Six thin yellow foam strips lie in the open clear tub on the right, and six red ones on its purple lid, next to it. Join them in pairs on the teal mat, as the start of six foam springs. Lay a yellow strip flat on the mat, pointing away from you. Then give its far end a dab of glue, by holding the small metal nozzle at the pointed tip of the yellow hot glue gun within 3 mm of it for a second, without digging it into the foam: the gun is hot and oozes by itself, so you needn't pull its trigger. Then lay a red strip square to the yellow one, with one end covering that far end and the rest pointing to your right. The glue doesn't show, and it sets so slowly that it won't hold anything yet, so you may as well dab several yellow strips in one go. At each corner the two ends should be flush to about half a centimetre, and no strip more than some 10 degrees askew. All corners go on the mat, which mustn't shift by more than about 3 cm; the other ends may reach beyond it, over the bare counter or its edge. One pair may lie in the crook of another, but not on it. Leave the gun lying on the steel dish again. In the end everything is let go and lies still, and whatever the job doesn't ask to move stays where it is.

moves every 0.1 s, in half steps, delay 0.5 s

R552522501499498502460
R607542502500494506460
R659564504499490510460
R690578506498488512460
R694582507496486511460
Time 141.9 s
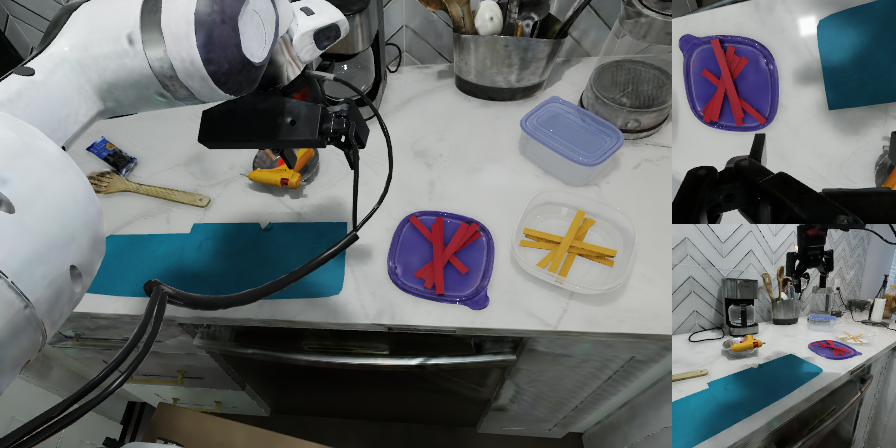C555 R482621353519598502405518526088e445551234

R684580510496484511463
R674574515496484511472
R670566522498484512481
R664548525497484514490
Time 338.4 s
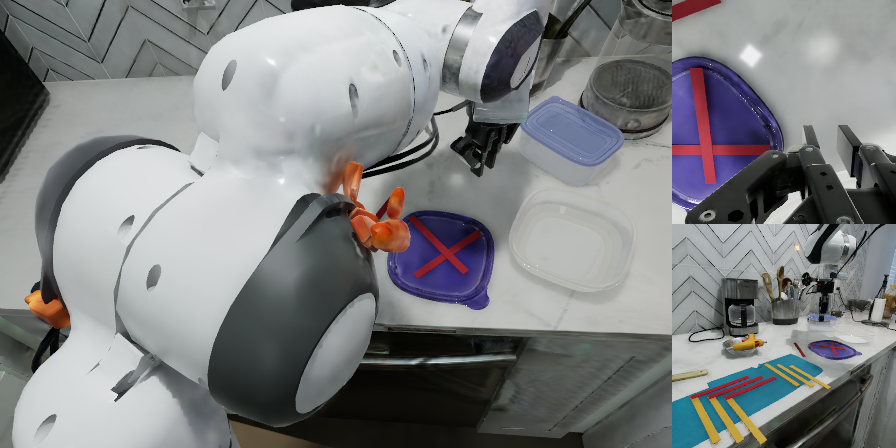C555 R541653376501600500581499559021e473558280

R493488502
R496492499
R499498496
R502500494
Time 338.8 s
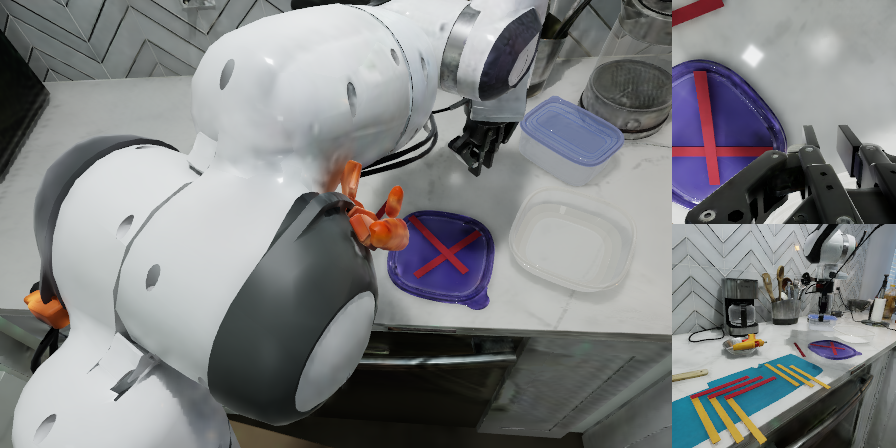C555 R540653376500600500581500558021e473558280

R501500496
hold
hold
hold
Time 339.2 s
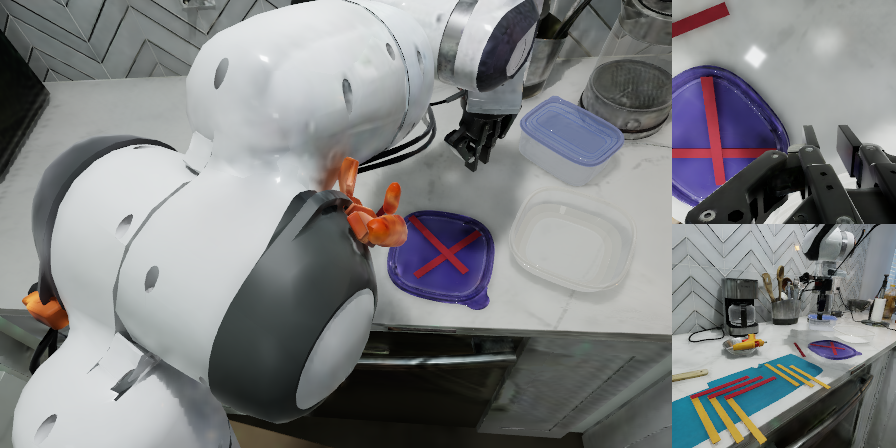C555 R539651377500600499582501557021e473558280

hold
hold
hold
hold
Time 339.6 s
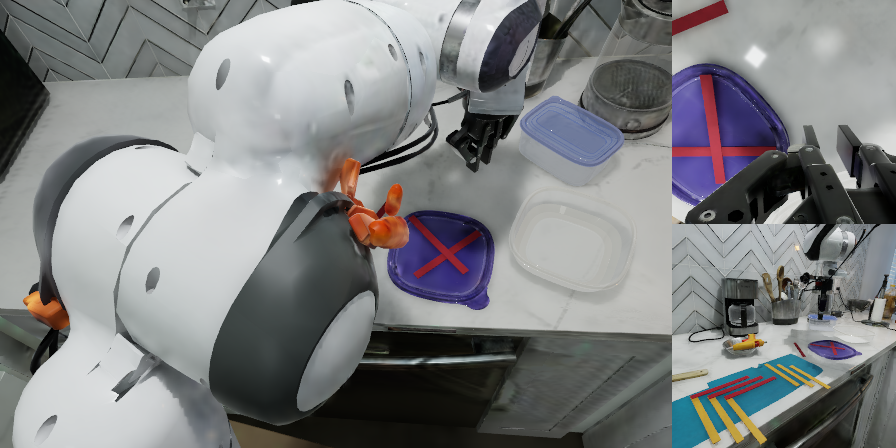C555 R539651377500600499582501557021e473558280

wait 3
R468520456502498501511
R437540416502498501511
R411558382506498500509
R395566364508498501500
R399566374510500501500
R408566390512500502500
R445554438513500500500
R477542480511498499500
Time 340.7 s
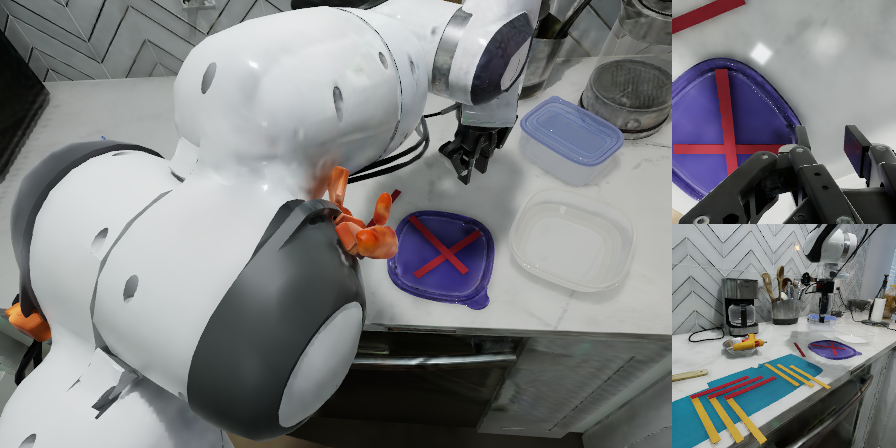C555 R535654371499600497582502557032e470556277

R499536510508498501500
R510534528508498501500
R513536532508498503500
R513538532508500503500
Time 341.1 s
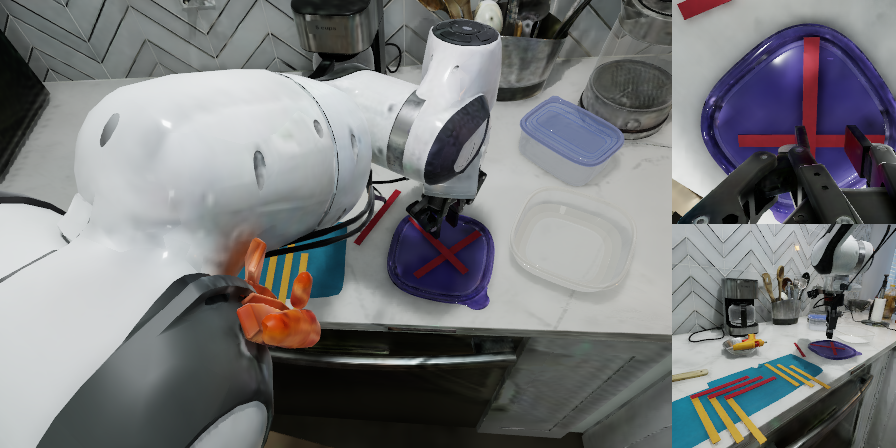C555 R522665353498600498582503557033e461551265

R511532529506500502500
R510522527506500502500
R509512524506500502500
R507506523506500502500
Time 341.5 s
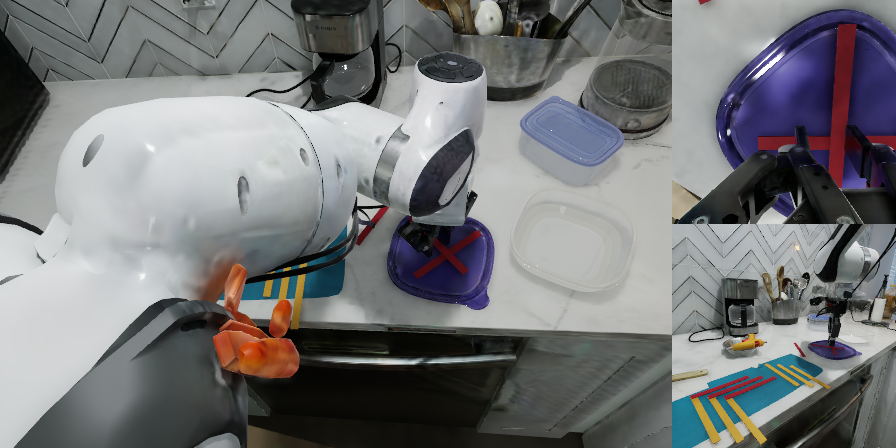C555 R520669349499600499582501557033e459550262

R507504523506500502500
R507504523506500502500
R508504521
R507504517
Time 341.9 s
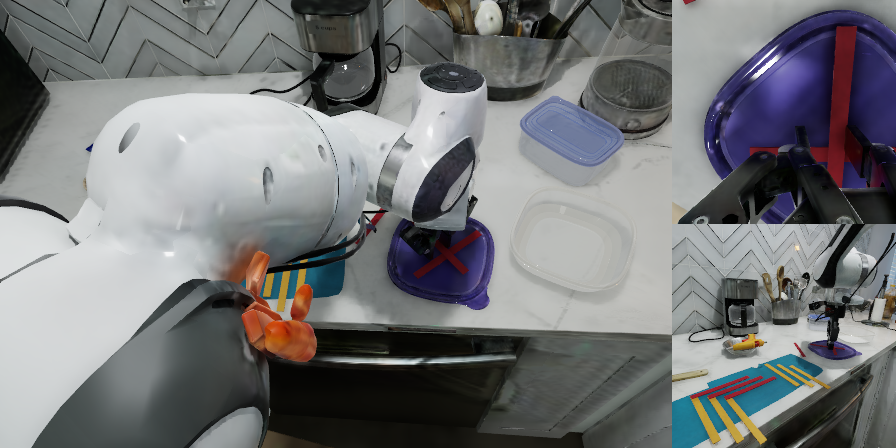C555 R521673351499600499582501557033e461551265

R504504512
R504502508
hold
hold
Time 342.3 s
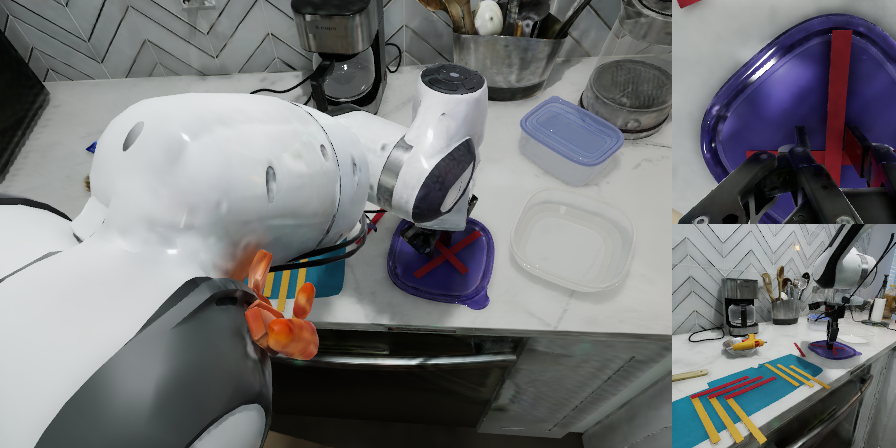C555 R521673351499600500582500557033e461551265

R499498497
R499498496
R497498495
R497498495
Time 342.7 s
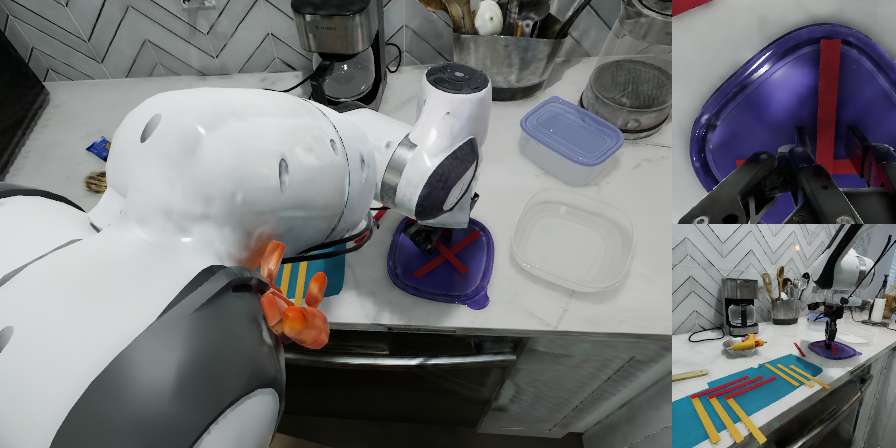C555 R521674354498600502582500557033e462551267

R497498495
R497498495
R497498497
R497498497
R497498497
R497498497
R497498497
R497498497
R497498495
R497498495500500500468
R497500495500500500468
R499500497500500500471
R499500497500500500480
R500500500500500500489
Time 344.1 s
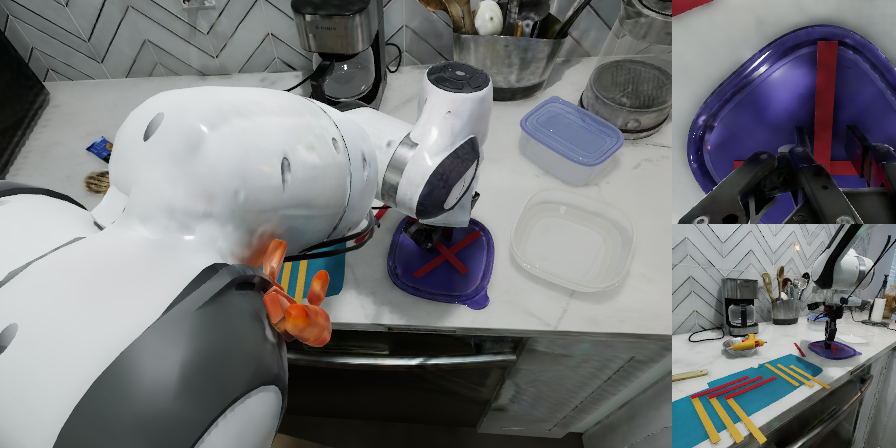C555 R522674354498600502582500558033e463551267

R500500500500500500489
R506450527500496500489
R510398552500490500490
R519368603498468499490
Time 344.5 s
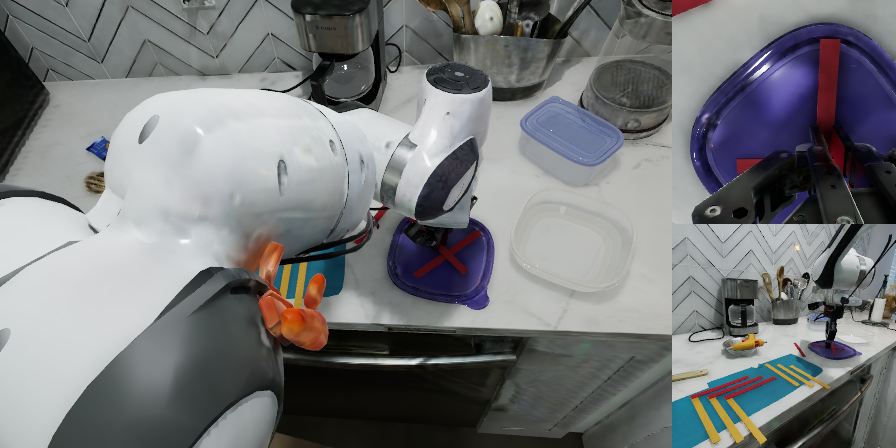C555 R521674354498600502582500558012e462551266

R526360644497448497490
R529392647495436496490
R533430637492430497490
R531484586491448497490
R529520541492468499490
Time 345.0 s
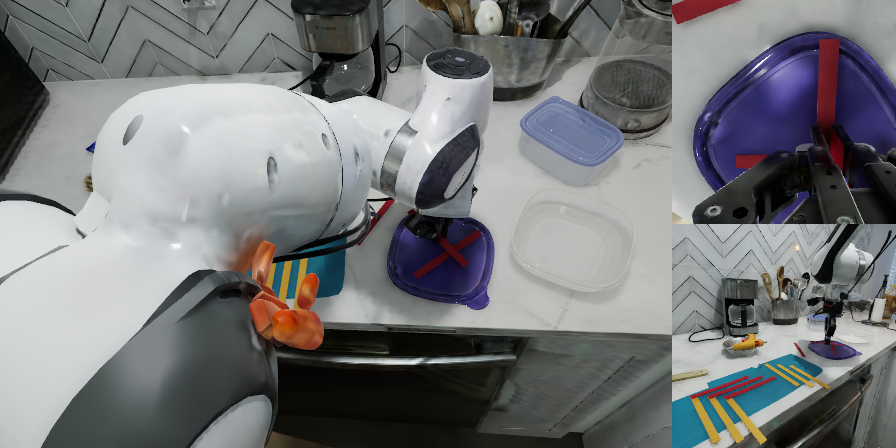C555 R522667357498600502580500560011e462551266

R523528514492484499490
R520522504494492498490
R519508506495496496490
R519504506
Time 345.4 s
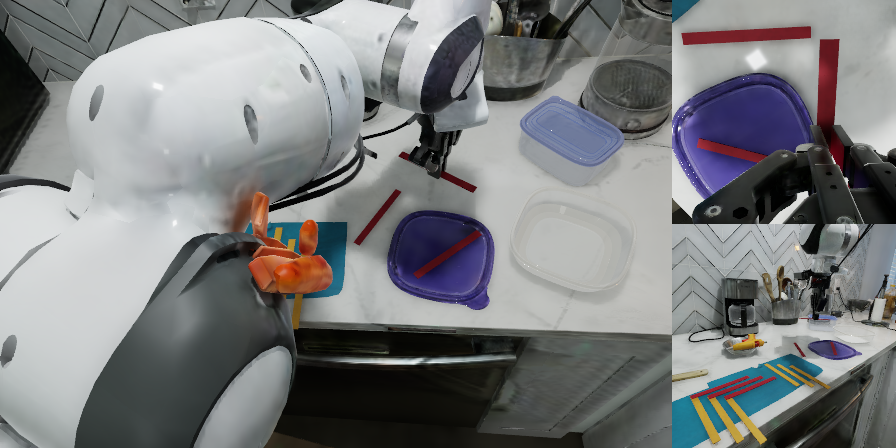C555 R522648374499600503559498581011e463552270

R519504506
R519504506
R515504507
R511506506
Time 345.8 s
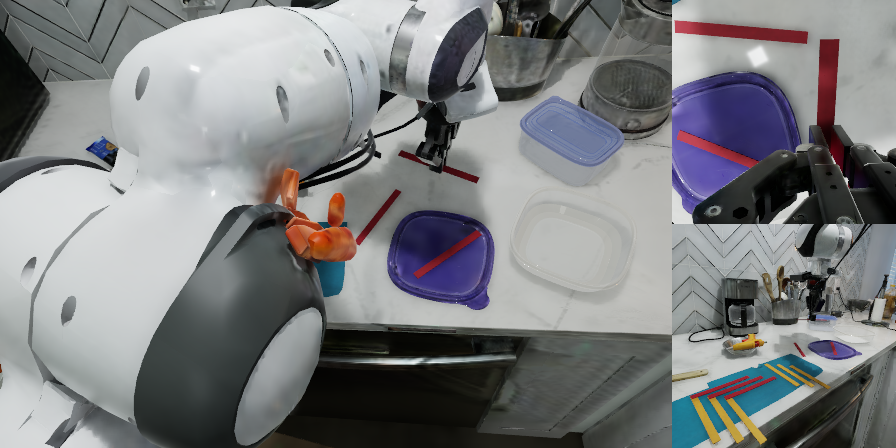C555 R523650377498600501550500586011e466554275

R504504506
R501502504
hold
hold
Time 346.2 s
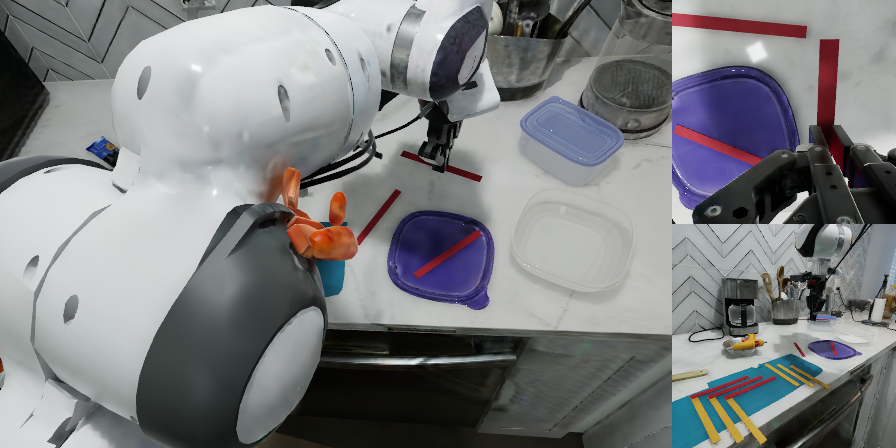C555 R525650377500600501549500587011e466554275

hold
hold
hold
hold
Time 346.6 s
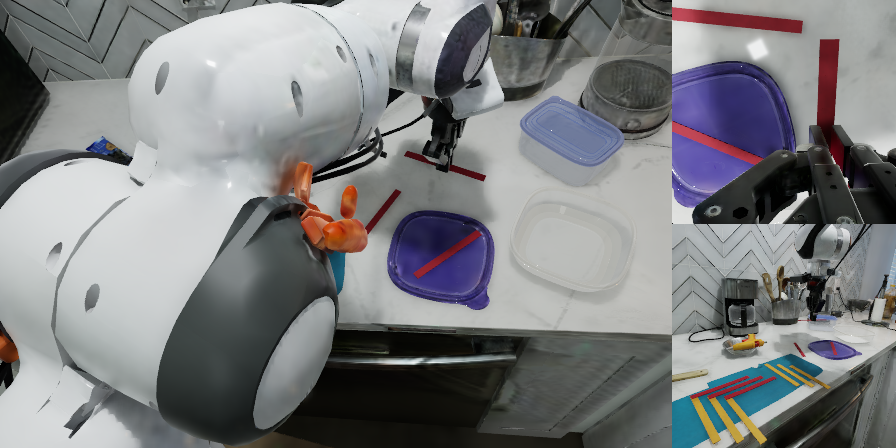C555 R526651377500600500549500587011e468555276

hold
hold
hold
hold
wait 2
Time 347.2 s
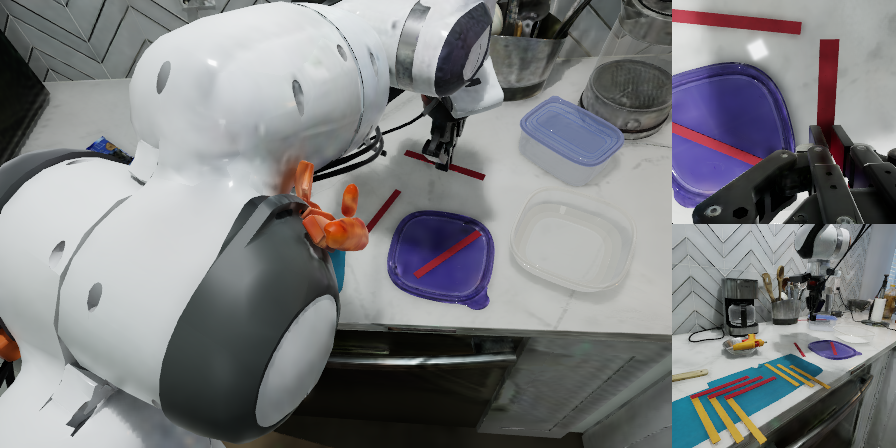C555 R526651378500600499549501587011e468555277

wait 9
R437516487500490500490
R376530474502478501490
R318542463502464501490
R289546456504456499490
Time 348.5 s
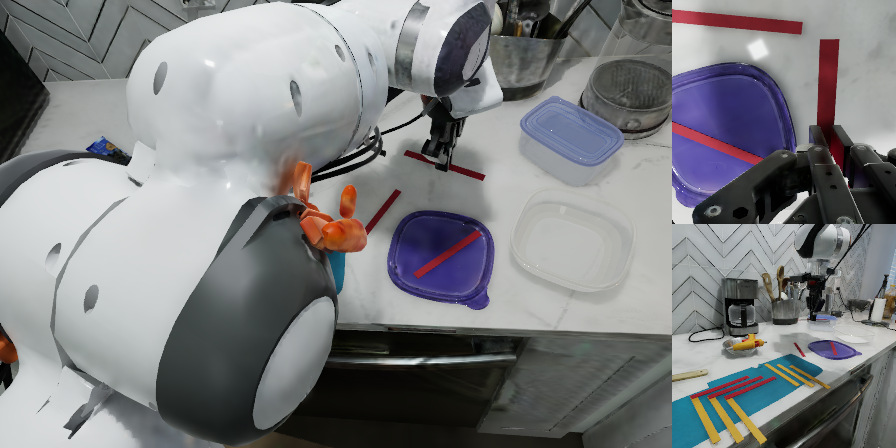C555 R526651377500600499550501587011e467555276

R289544451506452500490
R298542448508450501490
R316542450508452503490
R329542456508456503490
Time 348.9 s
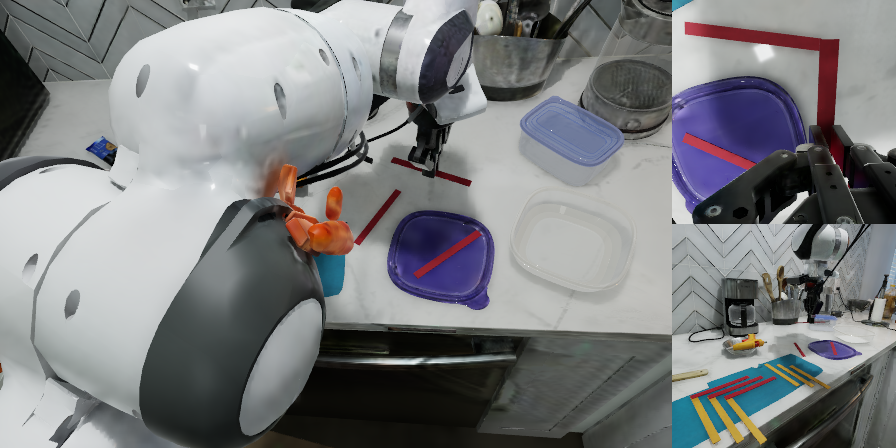C555 R517654376499600497545503589011e465554274

R367542469508468503490
R399542479507478504490
R461538496507490504490
R509534511506498506490
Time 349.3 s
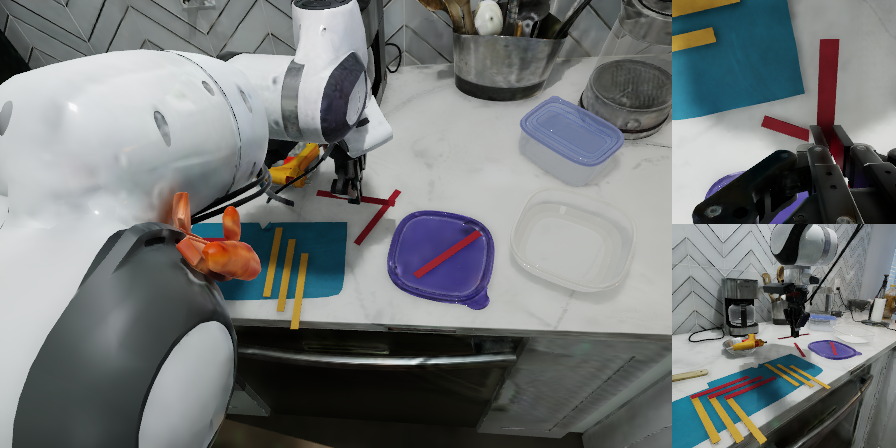C555 R484661369501600496524504597011e454550265

R527532520506500506490
R528534524506500506490
R520528523506498506490
R510522522504498506490
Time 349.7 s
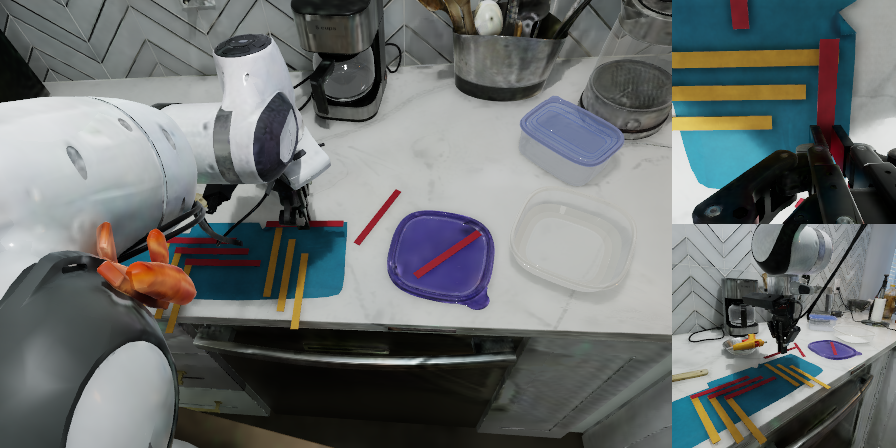C555 R464667363502600497508503600011e449550258

R506512521504496506490
R504506520505496504490
R504504520505496504490
R504504520505496504490
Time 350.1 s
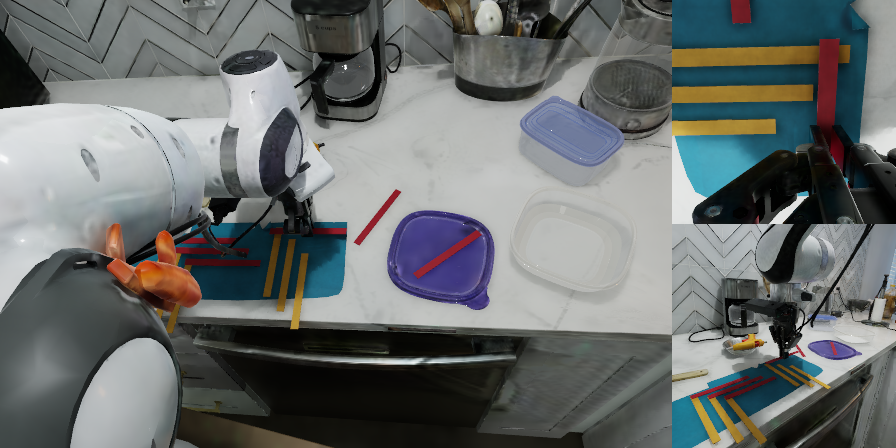C555 R466671362502600498509502600011e449550259

R503506516
R502506513
R499504510
R496500507
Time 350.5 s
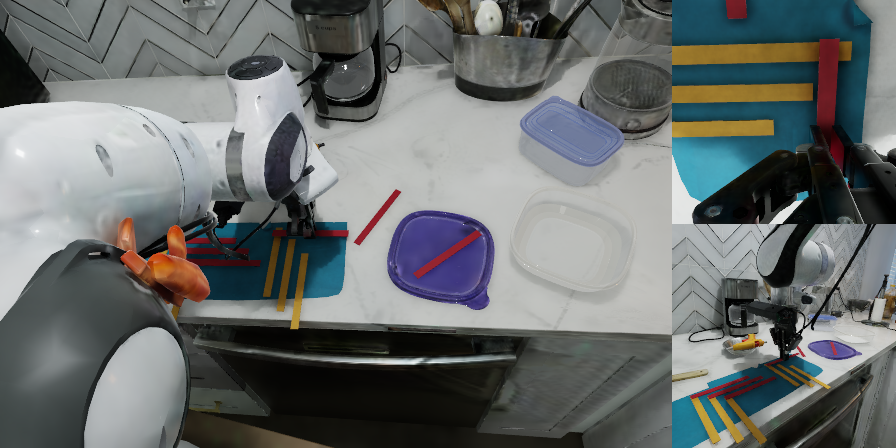C555 R467673363502600498509502600011e450550260

R494496506
R494496504
R496496501
hold
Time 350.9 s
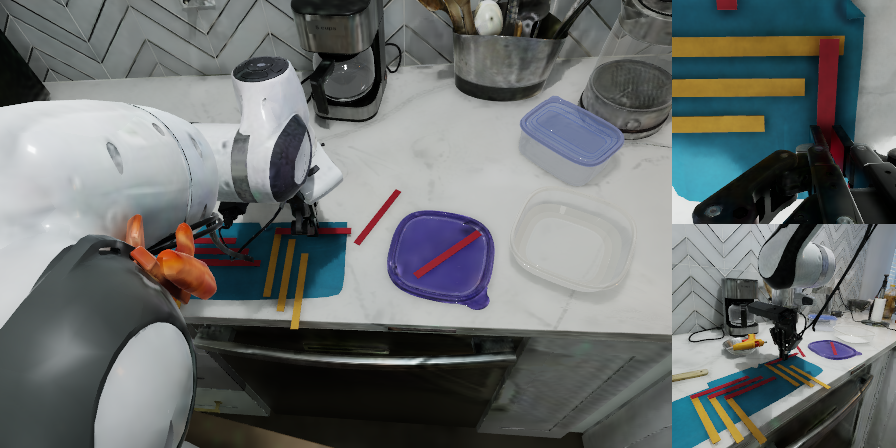C555 R468674364501600500507500600011e450550261

hold
hold
hold
hold
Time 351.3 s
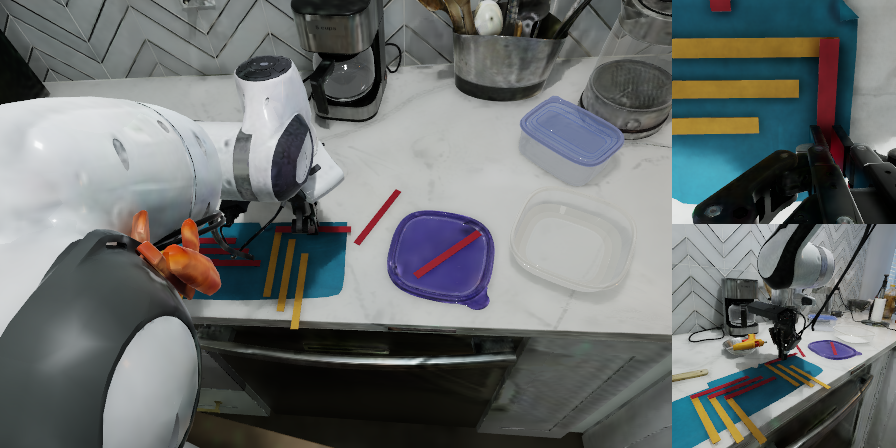C555 R467673365500600500507500600011e451550262

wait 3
R499500497498502499514
R499500497498502499510
R500498500500502500510
hold
R526448504500498500500
R551398506500494500500
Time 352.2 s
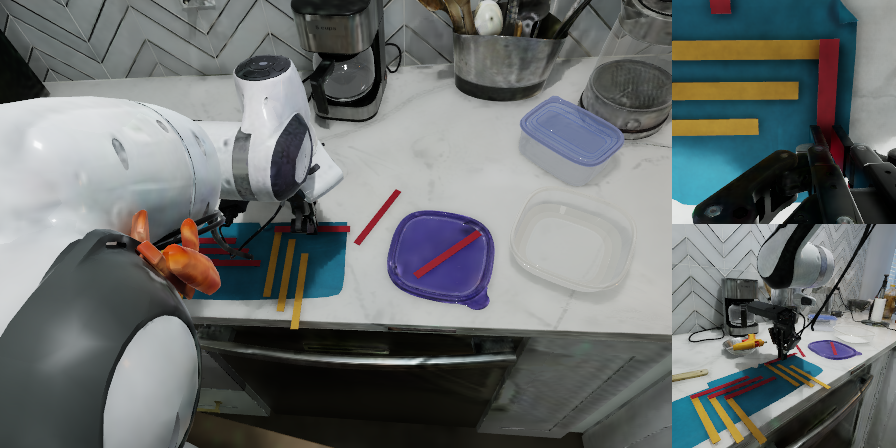C555 R467673365500600500507500600011e451550262

R616382513500472500500
R671384519503450499500
R699412517503426499500
R707440518499410497500
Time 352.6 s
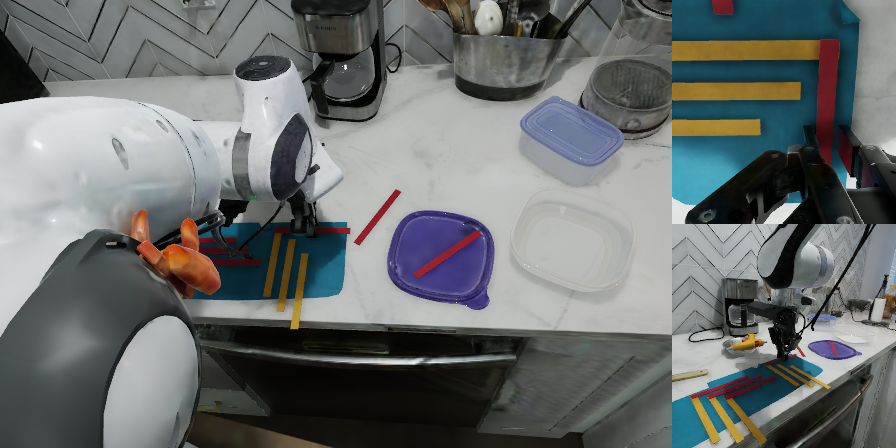C555 R467673365500600500507500600021e451550261

R673464519497410497500
R640476523497416497500
R575494521495440496500
R525506514495462496500
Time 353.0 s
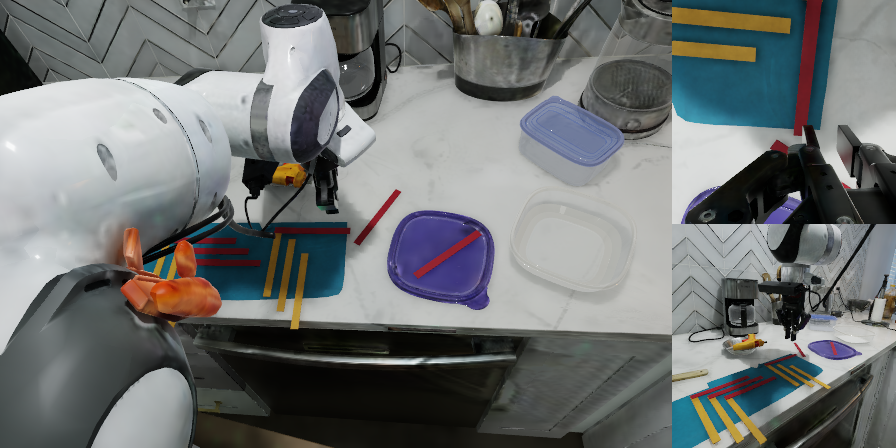C555 R482657367499600501494499600021e452550259

R499510508495478496500
R497506503497486497500
R501502503497490495500
R506502500499492496500
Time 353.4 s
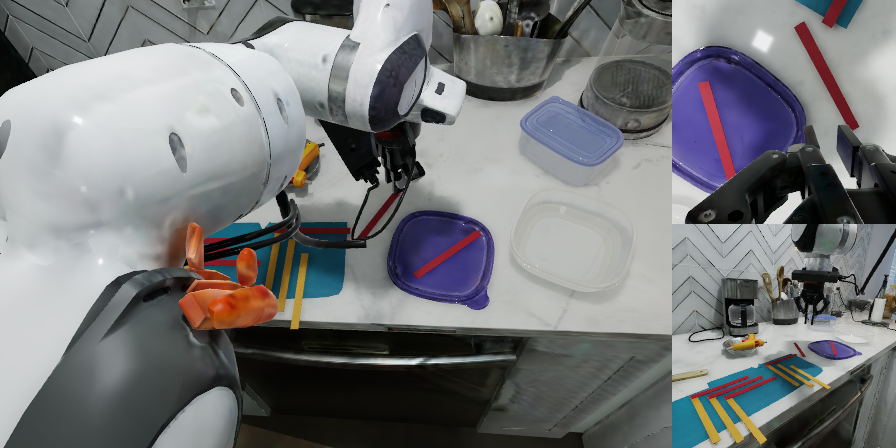C555 R507650368498600502455498589021e457550263

R508502501499494496500
R508502501499494496500
R508502501499494496500
R506502500
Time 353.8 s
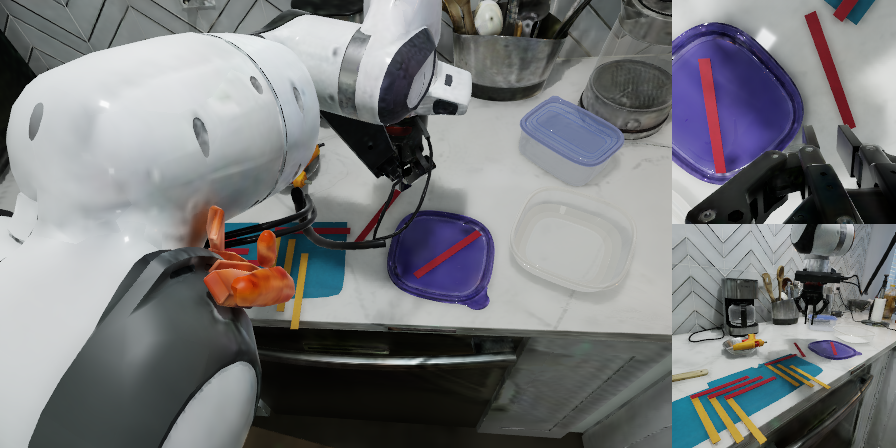C555 R507651370498600500447499584021e459551265

R506502502
R506500502
R506500502
R503500503
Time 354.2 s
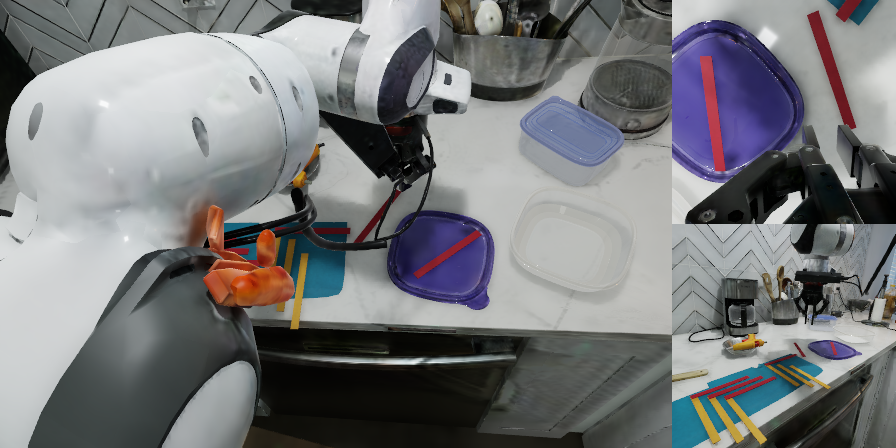C555 R507651370499600500445499583021e459551265

R503500503
R501500504
hold
hold
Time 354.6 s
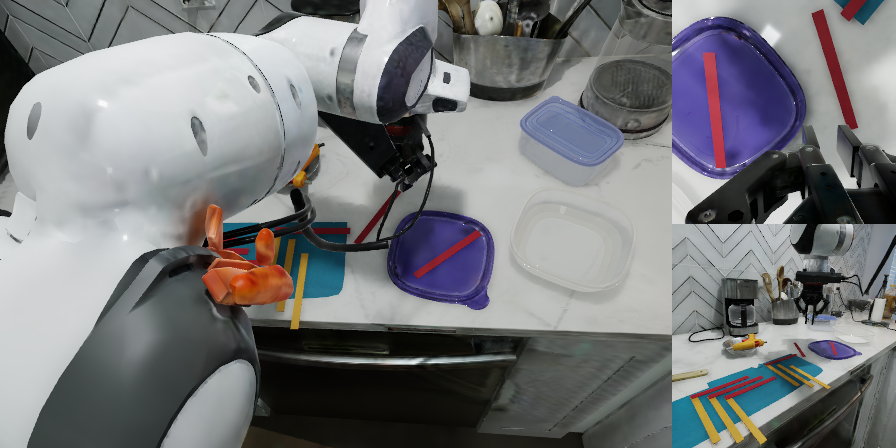C555 R508651369500600499443500582021e459551265

hold
hold
hold
R532522462500502500506
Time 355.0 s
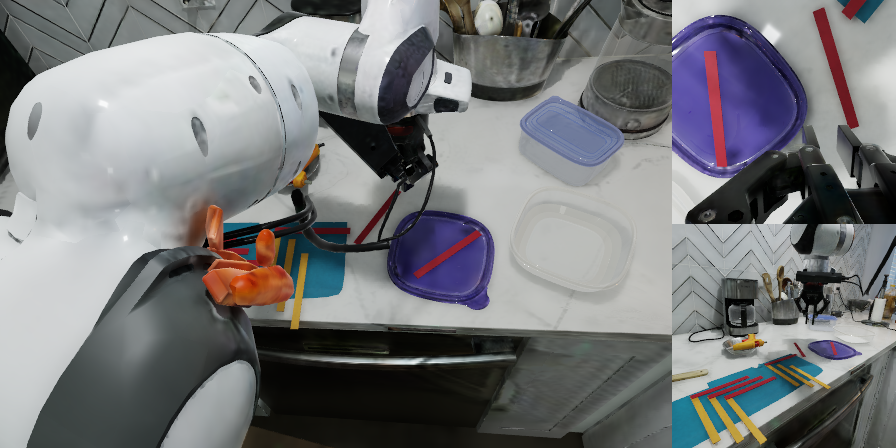C555 R508651369500600500443500582021e459551265

R563544424500502500506
R590566388499500502505
R600578363
R584578372
R564574390504500501500
R521556437
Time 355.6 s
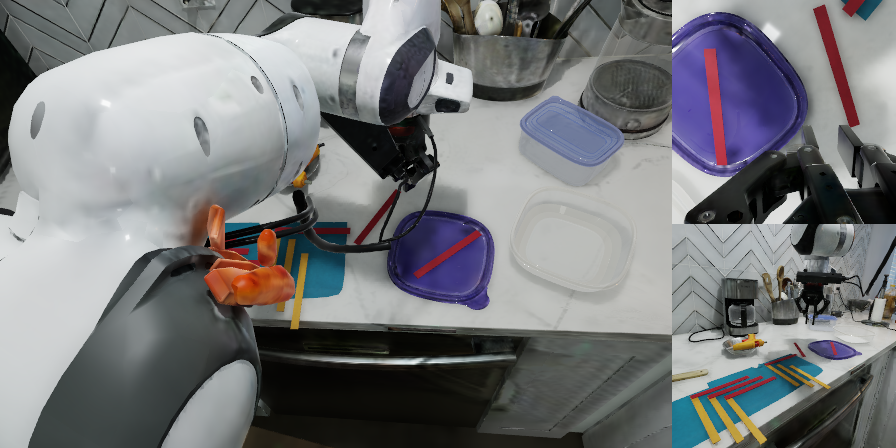C555 R510651369500600500444500583025e459551265

R489542475
R475536500
R472536508
R476536509
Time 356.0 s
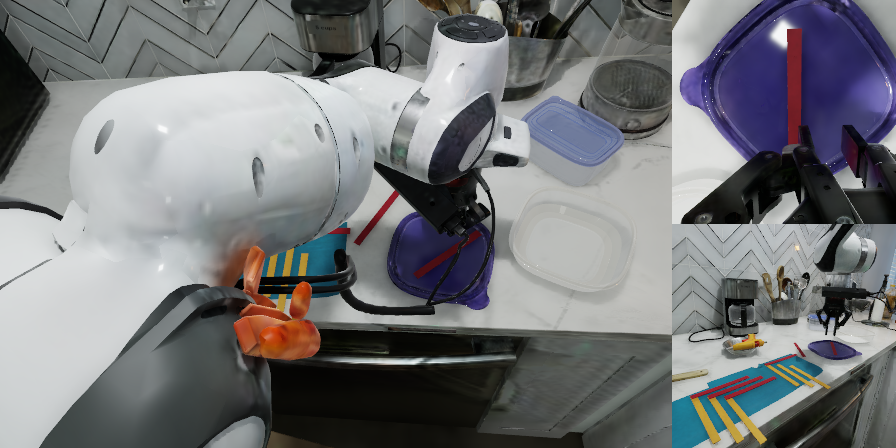C555 R526663352499600499444500583028e461551264

R477536507
R480526504
R483518501
R484508499
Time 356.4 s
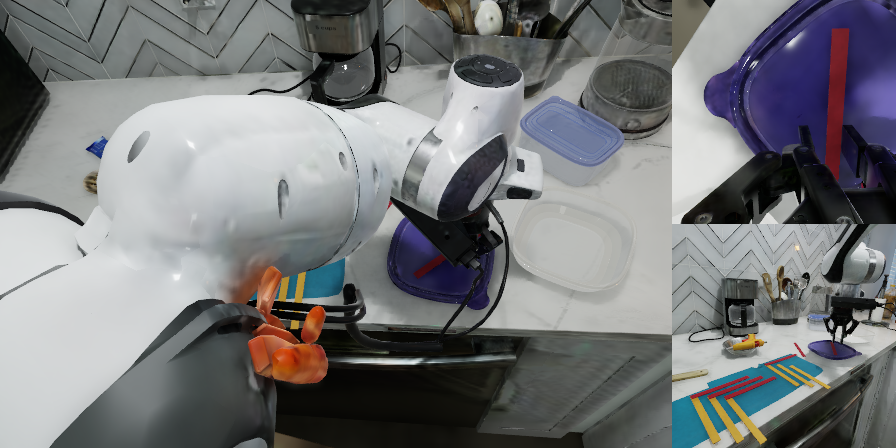C555 R529669348500600500443500582028e462551264

R484504499
R484504499
R484502499
R486502497
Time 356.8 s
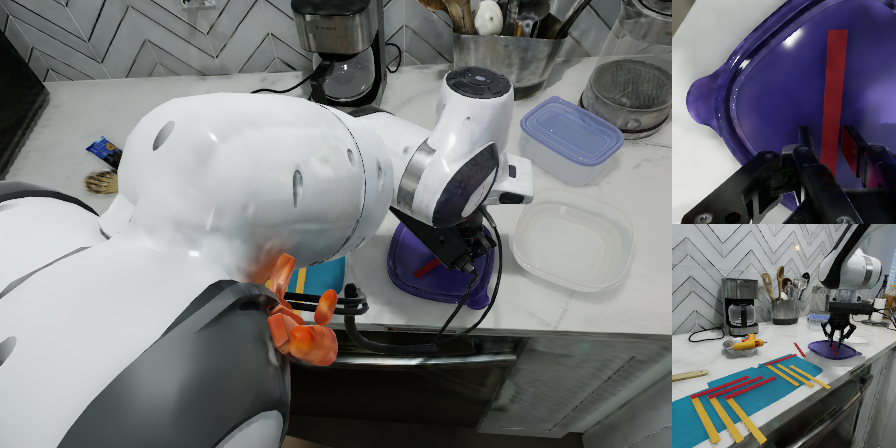C555 R527674349500600499442500582028e463551266

R489500496
R491500495
R492500493
R496500494
R497500495
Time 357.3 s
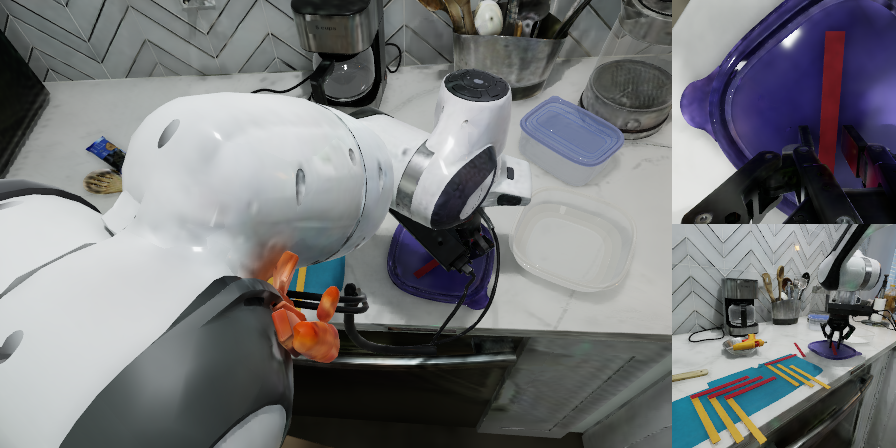C555 R527674349499600500443500582028e464551266

hold
hold
hold
hold
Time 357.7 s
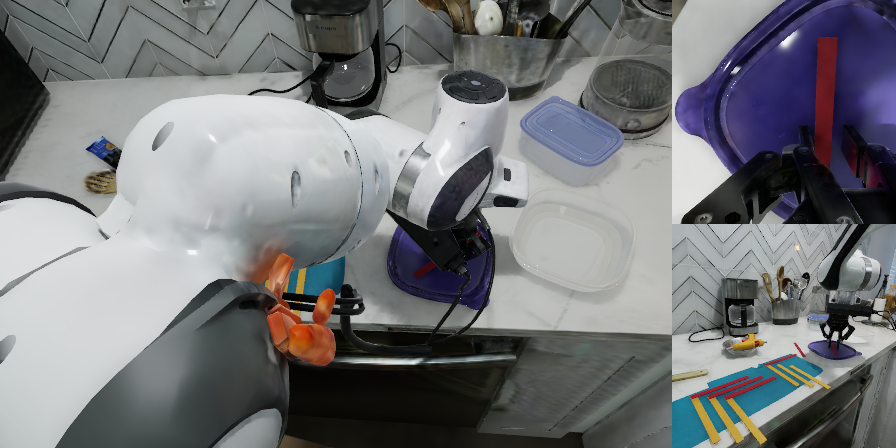C555 R526674349499600501444499583028e463551266

hold
R503500499500500500473
R503500499500500500473
R502502501500500500476
R499502502500498500485
R499502502500498500489
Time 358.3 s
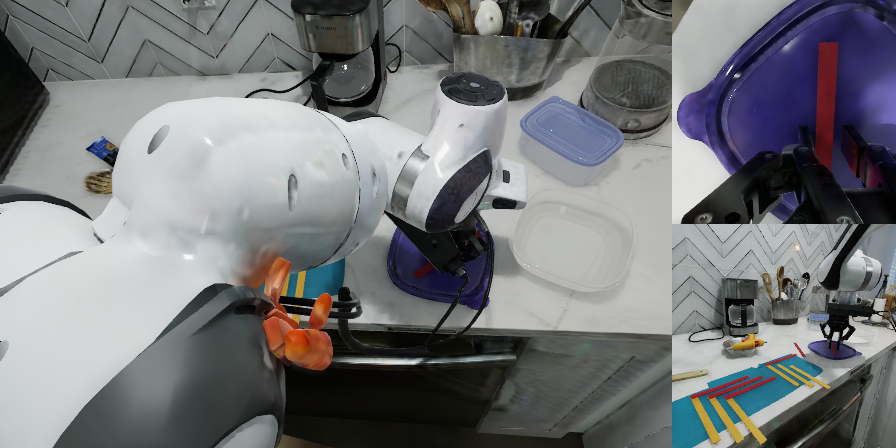C555 R525674349499600501444499583028e463551265

R499502502500498500489
R479454499498502499489
R456406498498506499490
R413384490498526499490
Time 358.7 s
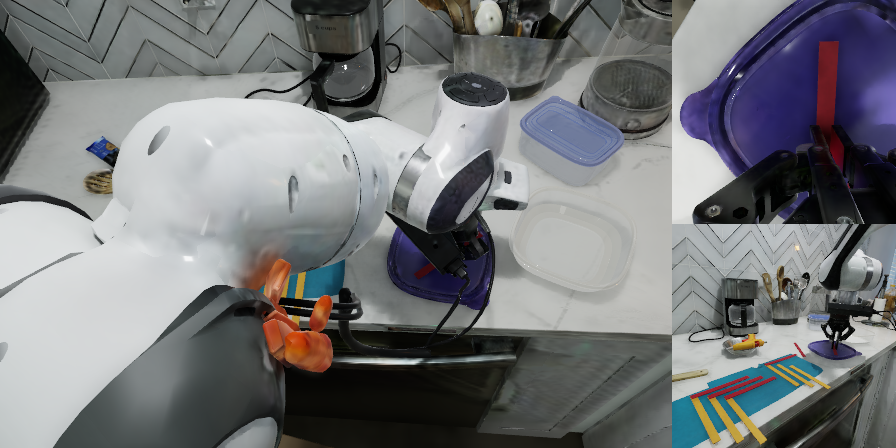C555 R526674348499600501444499583011e462551264

R377374484499546497490
R362390478499568497490
R359412468497584497490
R377430465497588497490
R395442467497584497490
R445464475499562497490
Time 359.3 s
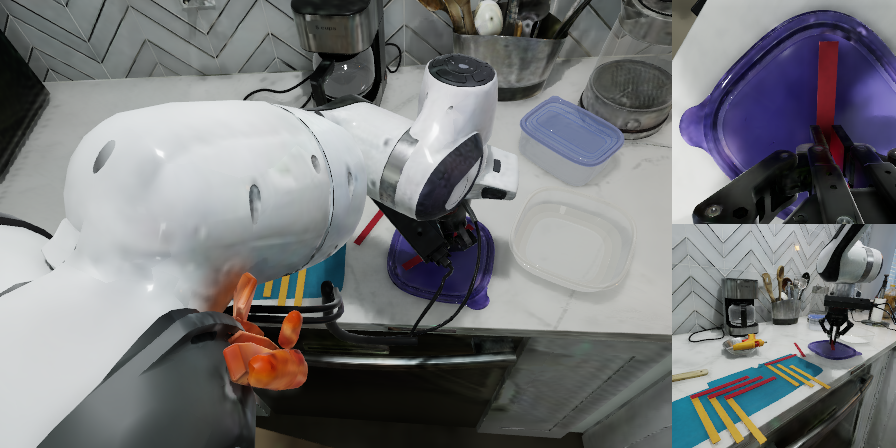C555 R519666349498600501450498587011e458550259

R485484482498540499490
R509496486497522501490
R514500490496514501490
R511498493497508501490
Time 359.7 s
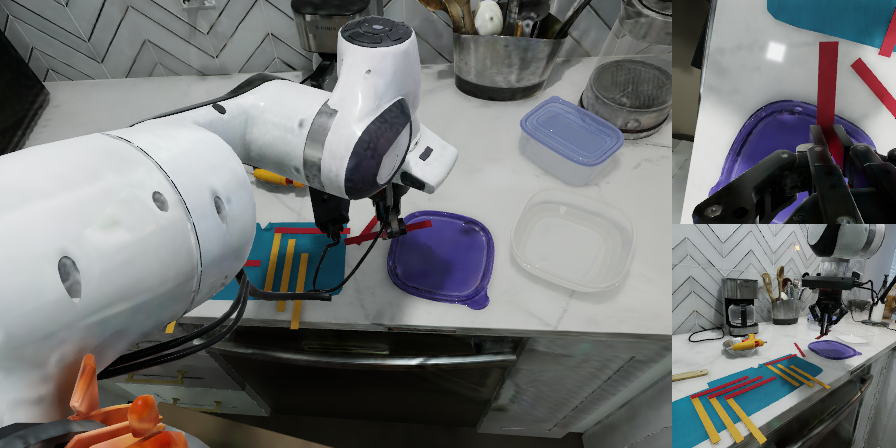C555 R501654348499600501481499598011e448549247

R508496496497506501490
R505496497
R505496497
R504496499
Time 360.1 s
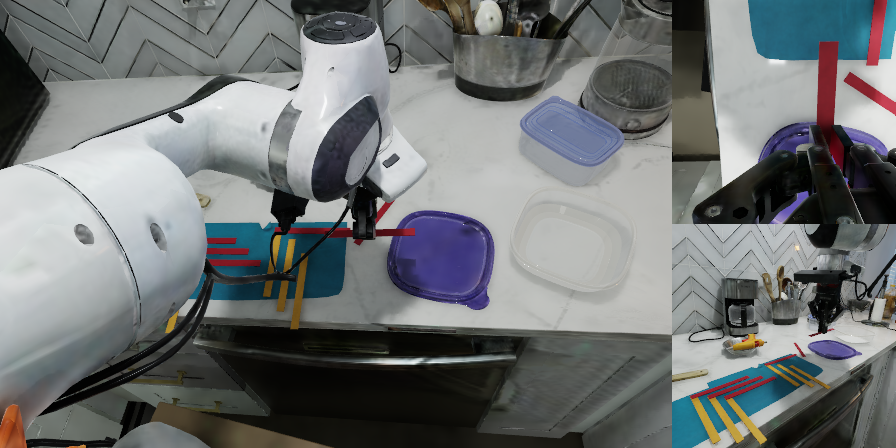C555 R494651346500600501505499600011e443550241

R502496501
R499496502
R499496504
R501496504
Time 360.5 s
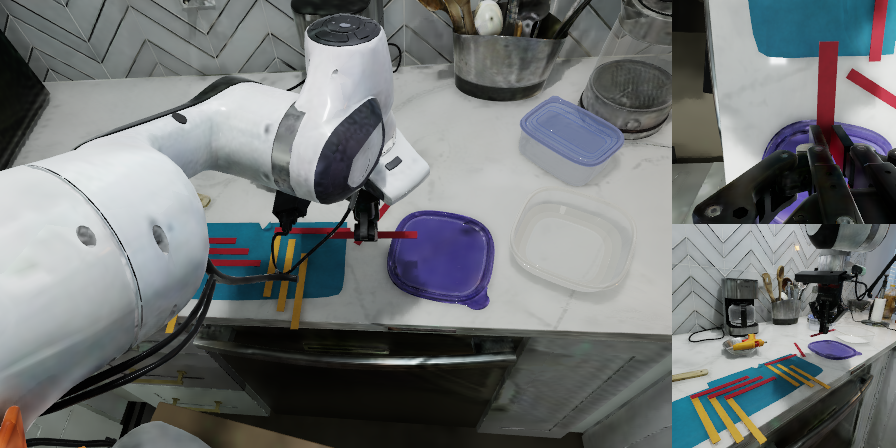C555 R495651345500600501507499600011e443550241

R501498504
hold
hold
hold
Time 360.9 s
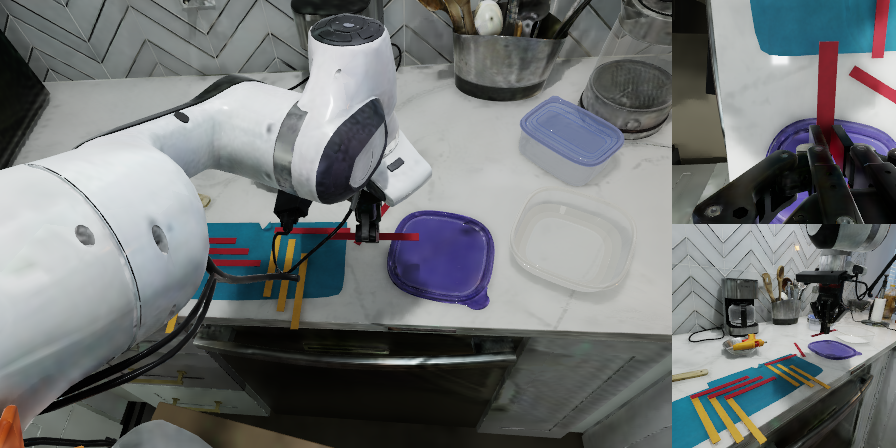C555 R495651345500600500509500600011e443550242

hold
hold
hold
hold
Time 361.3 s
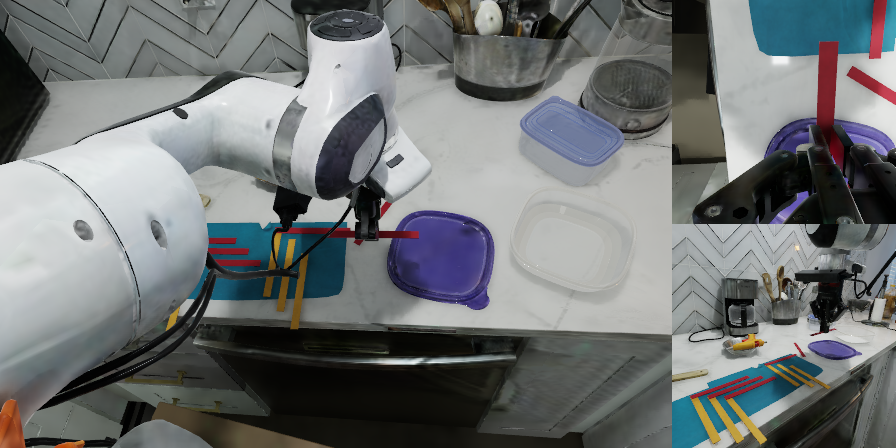C555 R495651345500600500509500600011e443550242

R453528527
R407556553
R369584577
R355604589
R384596571
R419578553
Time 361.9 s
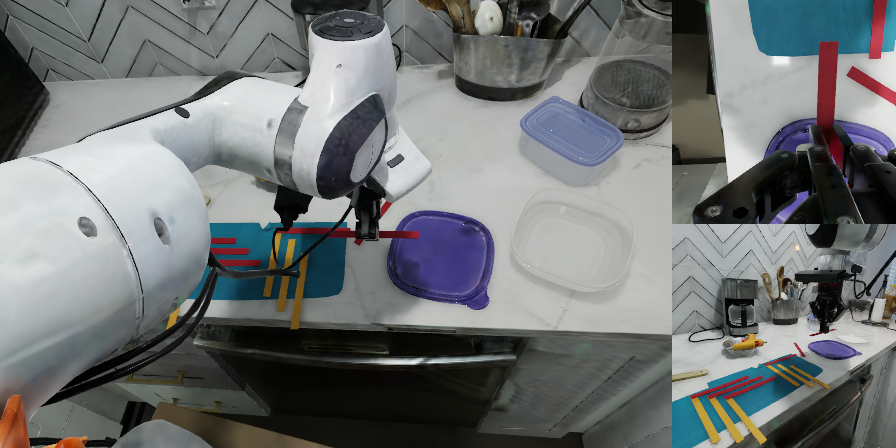C555 R495651345500600500509500600011e443550243

R475560523
R514546503
R527538494
R527536490
